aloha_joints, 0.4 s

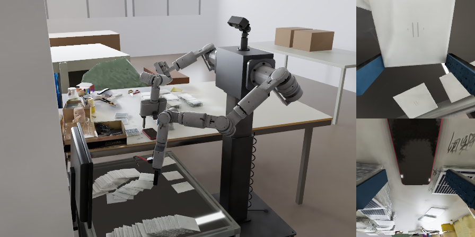R joints -29 79 33 -75 39 117 -51, 445 -306 132, 4 -31 -95, 99 11 0, 89. L joints -137 -97 145 -52 -30 81 -22, 563 205 52, 12 -4 -99, -42 -91 -1, 89. Camera 985 1678 921, -32 -88 -34, -94 34 0
[-2.386, -1.692, 2.538, -0.908, -0.526, 1.413, -0.378, 0.95, -0.513, 1.374, 0.578, -1.301, 0.681, 2.037, -0.898, 0.94]

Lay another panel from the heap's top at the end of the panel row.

[-2.312, -1.513, 2.588, -1.138, -0.557, 1.431, -0.561, 0.91, -0.513, 1.374, 0.578, -1.301, 0.681, 2.037, -0.898, 0.94]
